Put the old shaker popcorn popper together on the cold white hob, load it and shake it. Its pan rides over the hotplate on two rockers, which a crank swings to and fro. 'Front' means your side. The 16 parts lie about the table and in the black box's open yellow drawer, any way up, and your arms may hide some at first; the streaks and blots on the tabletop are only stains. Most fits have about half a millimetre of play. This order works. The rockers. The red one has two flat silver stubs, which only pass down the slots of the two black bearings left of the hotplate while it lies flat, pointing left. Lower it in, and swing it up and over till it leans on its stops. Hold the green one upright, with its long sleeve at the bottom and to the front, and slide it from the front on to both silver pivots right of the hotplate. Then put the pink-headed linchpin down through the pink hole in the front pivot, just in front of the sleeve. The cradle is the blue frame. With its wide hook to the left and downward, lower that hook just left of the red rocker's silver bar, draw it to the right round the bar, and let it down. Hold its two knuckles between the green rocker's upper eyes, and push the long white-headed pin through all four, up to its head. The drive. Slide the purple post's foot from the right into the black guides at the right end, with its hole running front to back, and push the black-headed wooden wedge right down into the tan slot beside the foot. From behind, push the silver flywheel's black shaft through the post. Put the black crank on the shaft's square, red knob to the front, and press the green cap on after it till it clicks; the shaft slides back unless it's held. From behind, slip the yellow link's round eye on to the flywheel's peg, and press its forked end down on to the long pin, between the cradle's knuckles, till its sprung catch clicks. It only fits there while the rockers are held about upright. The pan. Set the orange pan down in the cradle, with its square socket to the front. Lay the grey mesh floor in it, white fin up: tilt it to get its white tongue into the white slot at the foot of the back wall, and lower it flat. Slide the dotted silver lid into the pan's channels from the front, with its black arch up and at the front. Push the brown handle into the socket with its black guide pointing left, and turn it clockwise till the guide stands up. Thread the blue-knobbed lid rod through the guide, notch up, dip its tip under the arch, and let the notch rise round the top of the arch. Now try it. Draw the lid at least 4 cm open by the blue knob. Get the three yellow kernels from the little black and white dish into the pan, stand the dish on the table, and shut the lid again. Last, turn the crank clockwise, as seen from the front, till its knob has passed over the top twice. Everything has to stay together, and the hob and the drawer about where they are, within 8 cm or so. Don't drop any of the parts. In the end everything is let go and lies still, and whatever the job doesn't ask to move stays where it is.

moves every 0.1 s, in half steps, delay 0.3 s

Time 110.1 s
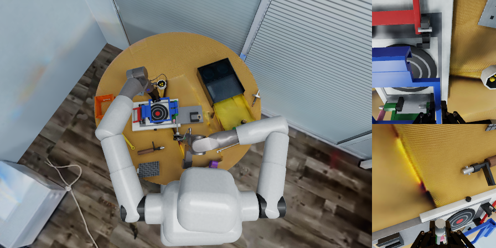C573 R490789321464585538407465491016e591710307 L465788374526596502490501600010e433699301

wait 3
R504494494
R507488490
R506490500
R503496510
R501500510
R501498508
R500498504
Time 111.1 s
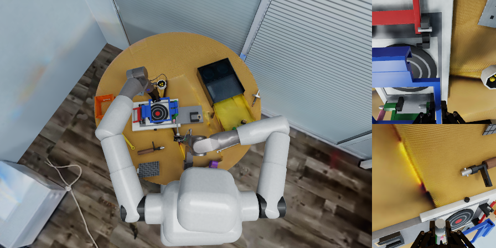C573 R491788320464585538407465490016e592709306 L465788374526596502490501600010e434699301

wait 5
R502498506
R504496506
R503496508
R501498508
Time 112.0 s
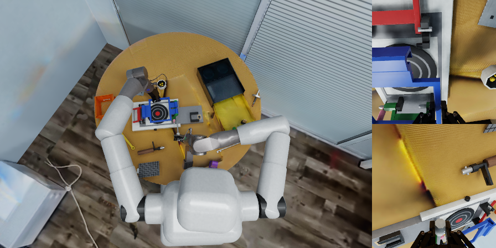C573 R491788321464585538407465490016e592709306 L465788374526596502490501600010e434699301

R499500512
R499500514
R499502514
R497502516
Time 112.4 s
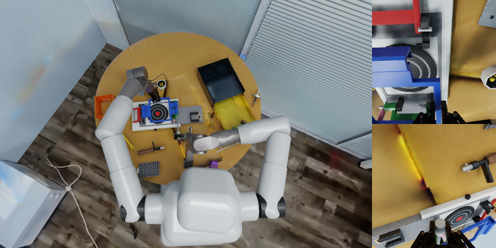C573 R491787322464585538407465490016e592709306 L465788374526596502490501600010e434699301

R497502518
R497502516
R497500510
hold
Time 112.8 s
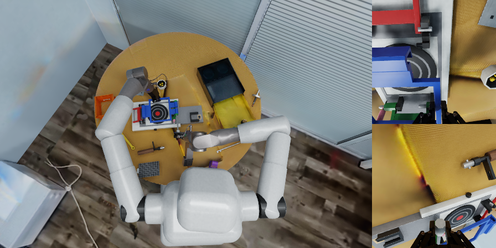C573 R491787325464585538407465490016e592709306 L465788374526596502490501600010e434699301

hold
hold
R499500512
R498500526
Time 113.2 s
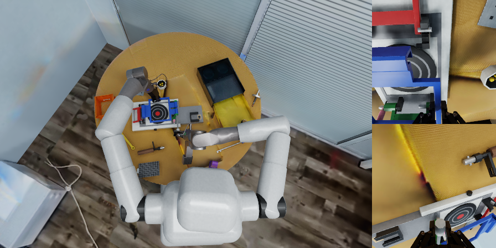C573 R490787326464585538407465491016e592709306 L465788374526596502490501600010e434699301

R496500534
R497500536
R498500534
R498498534
R497498536
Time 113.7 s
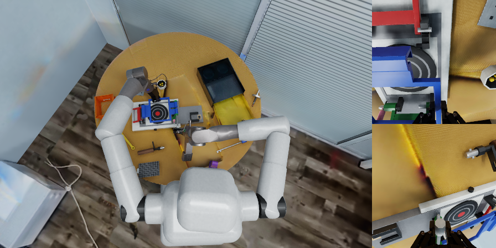C573 R490788331464585538407465490016e592709307 L465788374526596502490501600010e434699301

R497498536
R497498540
R498498532
R498498524
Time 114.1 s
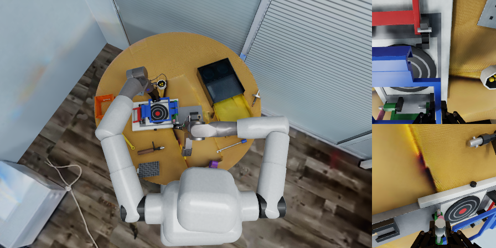C573 R489788336464586537407465490016e591709307 L465788374526596502490501600010e433699301

R499498520
R499498520
R499498520
R501498516
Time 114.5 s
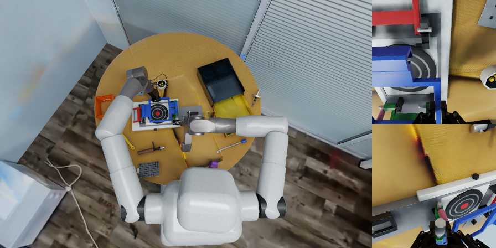C573 R489788342464585537407465490016e590709307 L465788374526596502490501600010e433699301

R501498520
R501498520
R501498518
R501498512
